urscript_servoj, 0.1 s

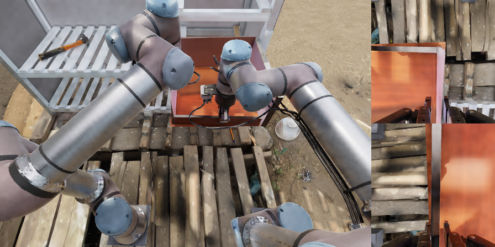R joints 105 -104 103 -89 -89 106, 344 -76 460, 0 1 -100, 100 1 0, 20. L joints 45 -99 85 -81 -85 -44, 420 107 568, 14 -1 -99, 1 100 -1, 20. Camera -109 36 1076, 57 4 -82, 3 -100 -3
servoj([1.8323, -1.8078, 1.7901, -1.5612, -1.5577, 1.8416]) # right
rq_move(198) # right
servoj([0.7771, -1.7318, 1.4834, -1.4203, -1.4798, -0.7744]) # left
rq_move(198) # left

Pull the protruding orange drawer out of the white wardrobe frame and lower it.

servoj([1.8325, -1.8067, 1.7890, -1.5594, -1.5579, 1.8417]) # right
rq_move(104) # right
rq_move(255) # left
